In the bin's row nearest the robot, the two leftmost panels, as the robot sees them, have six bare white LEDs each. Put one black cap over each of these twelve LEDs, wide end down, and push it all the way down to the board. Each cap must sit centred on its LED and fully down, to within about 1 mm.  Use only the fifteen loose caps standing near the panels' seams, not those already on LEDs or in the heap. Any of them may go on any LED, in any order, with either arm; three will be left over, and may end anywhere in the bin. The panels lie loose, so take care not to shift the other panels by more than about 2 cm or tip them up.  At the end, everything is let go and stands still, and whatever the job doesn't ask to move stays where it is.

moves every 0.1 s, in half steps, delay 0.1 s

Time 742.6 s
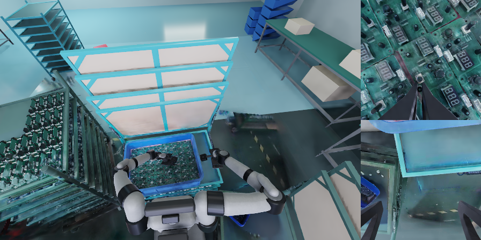C552 R555755352502600503493497600089e585663277 L478801364552583480464500407006e412704316

hold
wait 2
L500488500
L502478498
L494466496500506500500
L487462493500510500500
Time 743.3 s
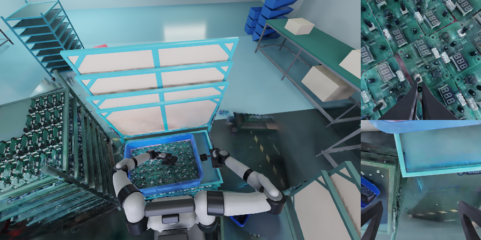C552 R555755352502600503493497600089e585663277 L478798363552583479463500407006e410702316

L462476477500514500500
L447490463500518498500
L445502461500516500500
L443502463500516502500
L445496459500518500500
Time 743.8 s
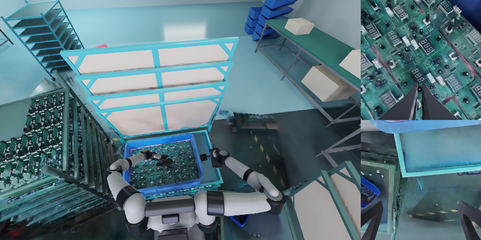C552 R555755352502600503493497600089e585663277 L468794356549583472452499412006e405697312

L443496457500518498500
L435502456500518500500
L435502456500518500500
L439500457500518500500
L437500459500518500500
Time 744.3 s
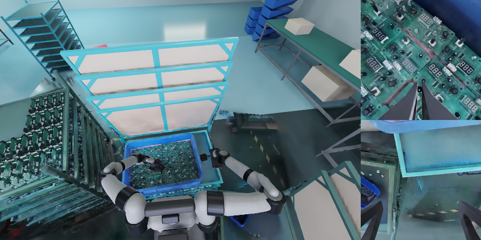C552 R555755352502600503493497600089e585663277 L455794345545582465439499421006e400694307

L435500456498518500500
L435500456498518500500
L433504456500516502500
L436504454500518500500
L438502455498518500500
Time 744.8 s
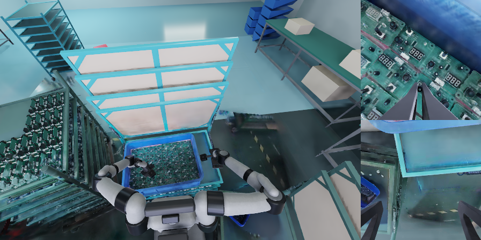C552 R555755352502600503493497600089e585663277 L440794334539582457427498431006e396691302

L437502457498516500500
L438502453498516500500
L444504455498514498500
L464504471500508498500
L474504478500508498500
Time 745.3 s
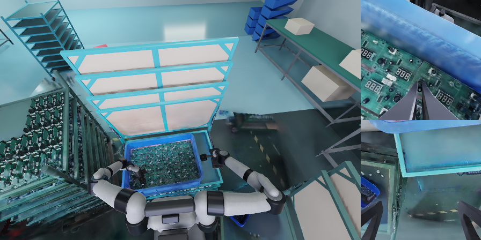C552 R555755352502600503493497600089e585663277 L425793324532581451419497442006e393690298

L476502478500512498500
L476504478500510498500
L477504482500508498500
L481504486498506498500
L487504489498504498500
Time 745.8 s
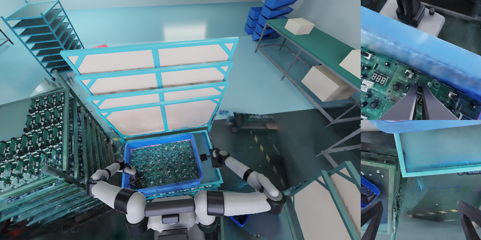C552 R555755352502600503493497600089e585663277 L419794319528581448414497449006e392690296

L493504493
L498506496500504496500
L496508498
L496512496500504498500
L500510496
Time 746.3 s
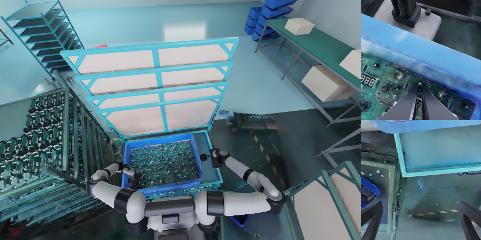C552 R555755352502600503493497600089e585663277 L416795317527581447413497451006e392691296

L504508498
L506508501
L504506500
L506504501
L506502502
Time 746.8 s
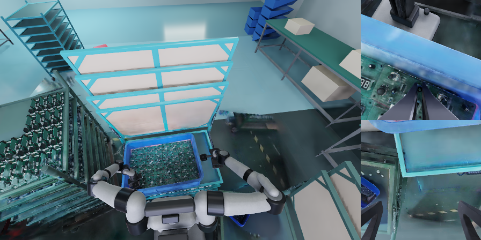C552 R555755352502600503493497600089e585663277 L416796316526580447412497452006e392692297

L504502502
L504502500
L504502500
L504502500
hold
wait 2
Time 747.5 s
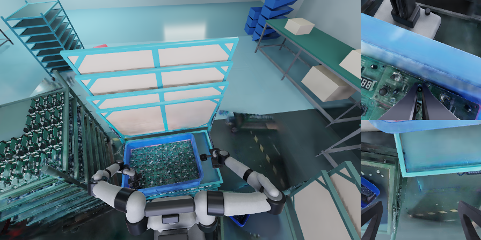C552 R555755352502600503493497600089e585663277 L417797317527580447412498452006e392692297

hold
L500504500
L502508502
L502506500
hold
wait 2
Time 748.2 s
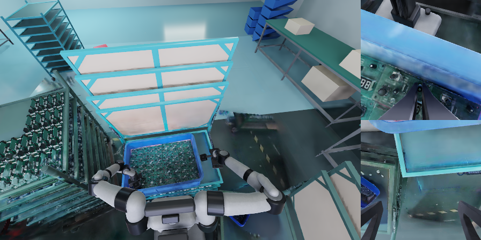C552 R555755352502600503493497600089e585663277 L417798317527580447412498452006e392693297

hold
hold
hold
hold
hold
L500502500
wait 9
L500502500
L500504500
L500506500
L500508502
L498508500
L500510500
L500510500
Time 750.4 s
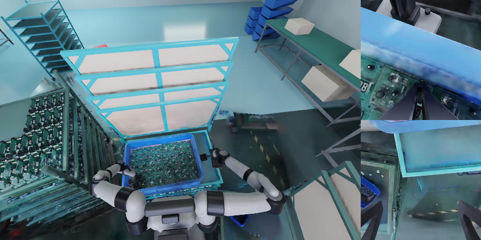C552 R555755352502600503493497600089e585663277 L417799316527580447412498453006e393694298

L498510498
L498508496
L496508496
L496506496
L496506496
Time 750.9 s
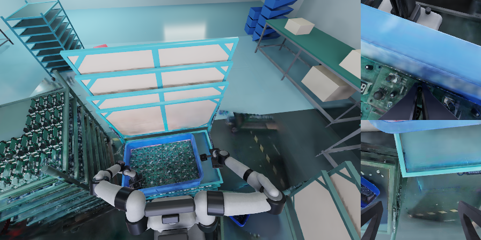C552 R555755352502600503493497600089e585663277 L417800316527580447412499453006e393695298

L496506496
L496506496
L496506496
L496506496
L496506496
L496506496
L497508494
L495512490
L495514488
L495516488
L495516490
L495516490
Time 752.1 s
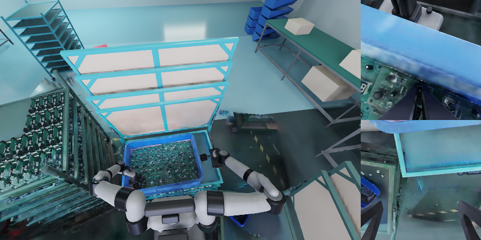C552 R555755352502600503493497600089e585663277 L417801316528580448412500453006e392695298

L495516490
L495516490
L495514492
L495514490
L495516490
L495516490
L495514492
L495514492
L498504500498498504514
L499494506498498504506
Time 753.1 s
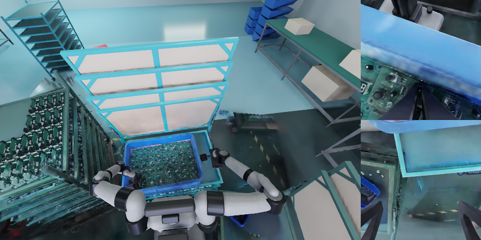C552 R555755352502600503493497600089e585663277 L417801316528581448412500452007e392695298

L502492504
L503494506
L496496504
L496498502
L496498502
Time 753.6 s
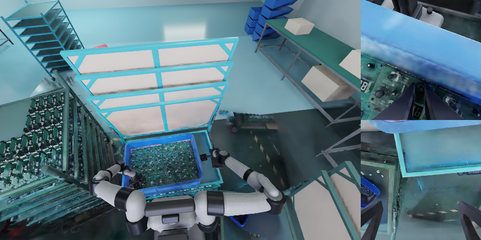C552 R555755352502600503493497600089e585663277 L417801317528580447412499452012e393695298

hold
L498488500
L498476500
L515466509502496500500
L527464518504492502500
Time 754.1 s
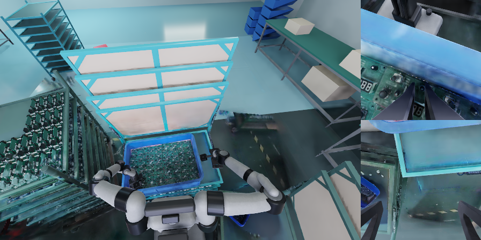C552 R555755352502600503493497600089e585663277 L418798317528580447412499452012e393693298

L548476526502490502500
L560488531502490500500
L566496530502490500500
L572498530502492500500
L570498532502492500500
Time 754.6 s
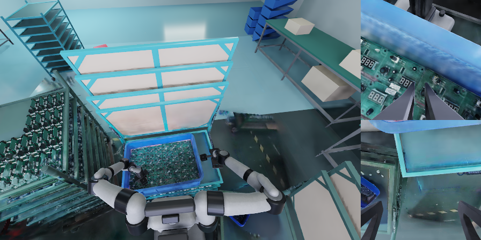C552 R555755352502600503493497600089e585663277 L431794324532582452418499443012e394689299

L570498532502492500500
L543498516
L543498516500496498500
L550500524500492500500
L568500532502492500500
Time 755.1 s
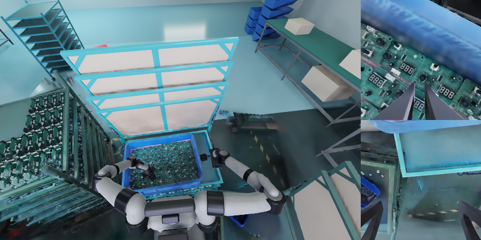C552 R555755352502600503493497600089e585663277 L444794330535582455422499438012e397690302

L551498518
L548498520502494498500
L554498531502490500500
L571496536502490498500
L554494525502496496500
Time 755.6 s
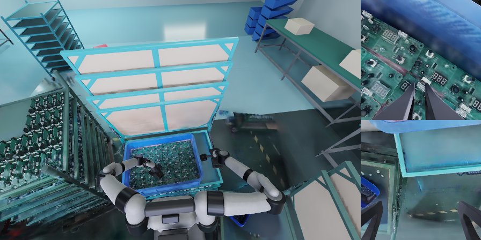C552 R555755352502600503493497600089e585663277 L457794335537583457426498433012e400692307

L550498520500494498500
L556502527500490500500
L576500532502490498500
L553498518502496496500
L547500518500494498500
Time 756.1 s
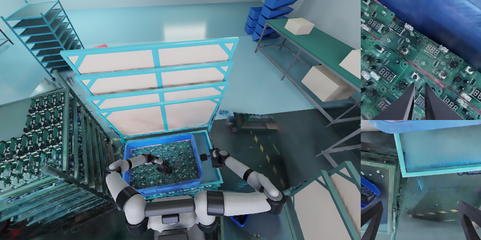C552 R555755352502600503493497600089e585663277 L472793341539583460430499429012e406695312

L556502527500488498500
L573500534502488498500
L580498533502490496500
L578500533500490496500
L573502534502488498500
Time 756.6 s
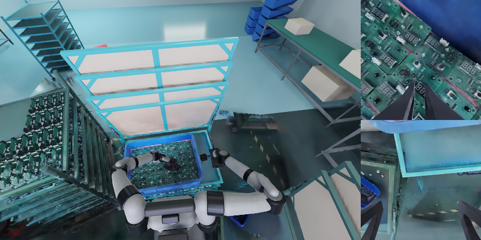C552 R555755352502600503493497600089e585663277 L486793348542583464436499424012e412698317

L546502520502494498500
L551500518500494496500
L558502529500490498500
L570502532500488498500
L553498514500494496500
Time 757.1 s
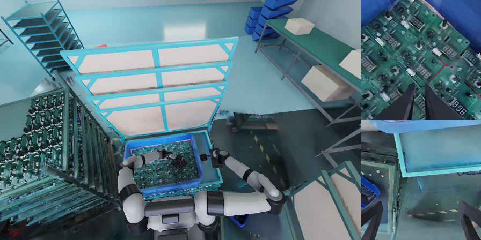C552 R555755352502600503493497600089e585663277 L498794355544584468442499419012e420702321

L543504512500494496500
L534510521502490500500
L538510523502490498500
L539504515502494496500
L529506512
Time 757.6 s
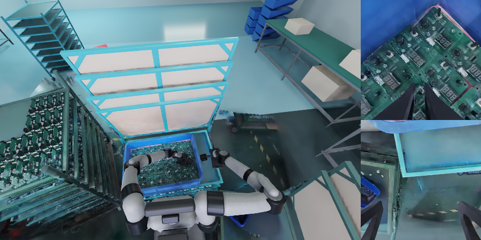C552 R555755352502600503493497600089e585663277 L509795358546583470446500416012e426706323

L513514509
L507516509
L506516504
L508512505500496498500
L508510505
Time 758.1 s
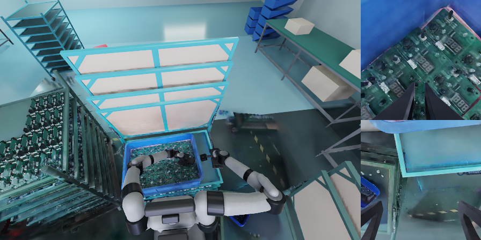C552 R555755352502600503493497600089e585663277 L511798360547583471447500415012e429709324

L506510504
L503512506
L503508506
L504504504
L504502504
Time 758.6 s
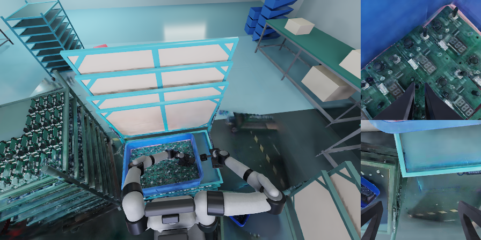C552 R555755352502600503493497600089e585663277 L512800360547583471448499415012e430710324

L502502504
L502500504
L504500504
hold
hold
hold
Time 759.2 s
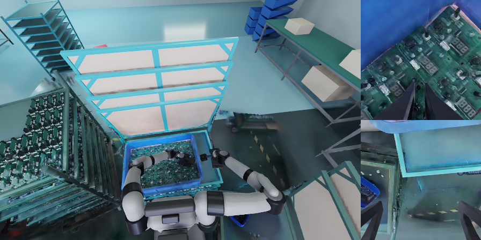C552 R555755352502600503493497600089e585663277 L512800360548583472448500414012e431711324

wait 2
L500504502
L500508502
L500508500
L500506498
L500504500
L500506500
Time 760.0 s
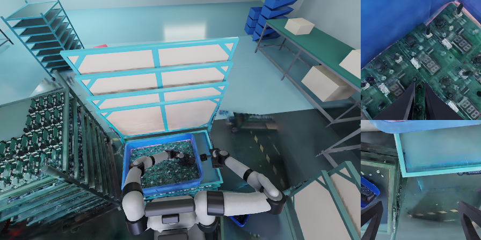C552 R555755352502600503493497600089e585663277 L512801361548583472448500414012e431711324

L502508500
L502504498
hold
hold
hold
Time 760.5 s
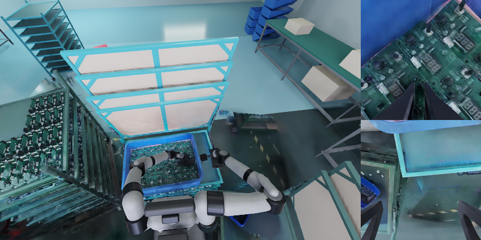C552 R555755352502600503493497600089e585663277 L512802361548583472449500414012e431712324

hold
hold
hold
hold
L500500500500500500494
L500500500500500500494
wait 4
L498488498500500500506
L498476498
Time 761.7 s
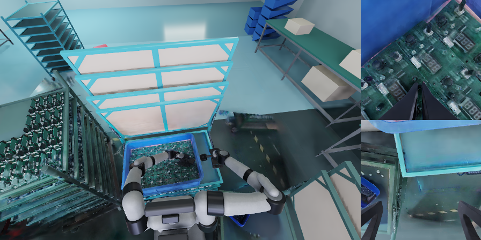C552 R555755352502600503493497600089e585663277 L512802361548583472448501414005e431712324

L485458493500510500500
L465452487500518502500
L442466471500524504500
L431482464500524504500
L429494462498522506500
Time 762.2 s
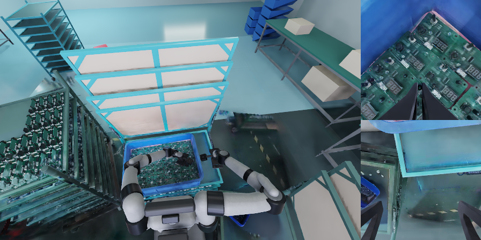C552 R555755352502600503493497600089e585663277 L507793356545583467438502422005e425705323

L429498464498522506500
L431498462500524502500
L431500460500524502500
L427504462500524504500
L429502462500524504500
